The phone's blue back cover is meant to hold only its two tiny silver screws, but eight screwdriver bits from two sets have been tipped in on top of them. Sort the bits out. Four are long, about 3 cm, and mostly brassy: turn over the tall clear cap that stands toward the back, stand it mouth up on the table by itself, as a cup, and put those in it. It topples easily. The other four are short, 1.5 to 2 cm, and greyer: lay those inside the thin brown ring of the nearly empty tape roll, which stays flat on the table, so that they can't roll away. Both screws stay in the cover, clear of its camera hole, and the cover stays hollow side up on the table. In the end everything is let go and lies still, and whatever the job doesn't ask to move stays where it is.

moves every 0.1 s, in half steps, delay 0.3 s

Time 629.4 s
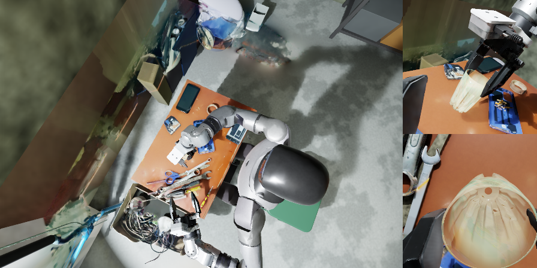C578 R485717266478595477422497563051e525674299 L487689227477503597590462522077e539673172

R489502505513504494490
R489502505513504494490
R489502505513504494490
R489502505513504494490
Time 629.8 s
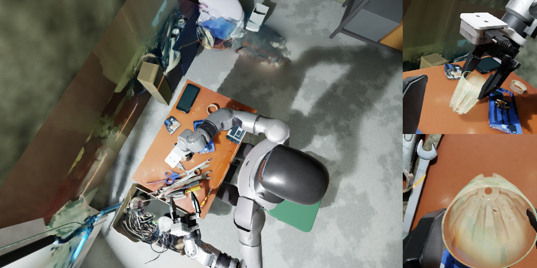C578 R484718266483597485422496562051e522671295 L487689227477503597590462523077e539673172

R491500505510504497490
R491498507506504501490
R491496507
R491494505
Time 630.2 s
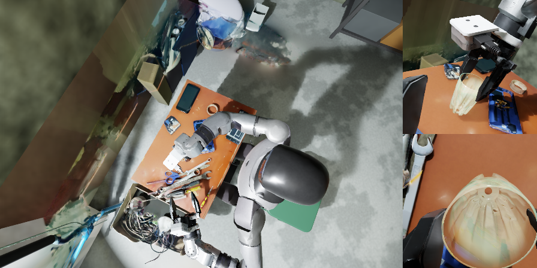C578 R484720266488599491422496562051e521669292 L487689227477503597590462523077e539673172

R491494505
R492492503
R494494503
R496494501
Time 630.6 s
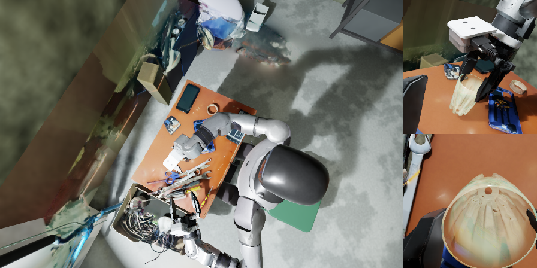C578 R484720266487599492422495563051e520668291 L487689227477503597590462522077e539673172

R496496500
hold
hold
hold
